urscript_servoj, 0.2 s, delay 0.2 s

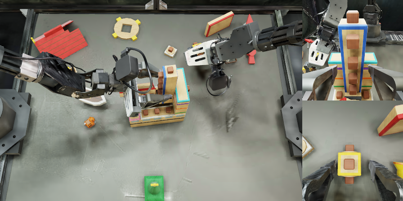R joints -24 15 35 125 -30 94, 249 -143 15, 48 14 -87, 30 -95 1, 53. L joints 4 6 44 -5 -34 6, 56 -24 162, 13 -96 -25, -99 -14 0, 52. Camera -267 12 839, 38 0 -92, 1 -100 0
servoj([-0.4228, 0.2605, 0.6159, 2.1843, -0.5180, 1.6451]) # right
rq_move(4) # right
servoj([0.0652, 0.0976, 0.7684, -0.0943, -0.5993, 0.0978]) # left
rq_move(12) # left

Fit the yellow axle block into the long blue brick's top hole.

servoj([-0.4253, 0.2587, 0.6033, 2.1875, -0.5132, 1.6435]) # right
rq_move(0) # right
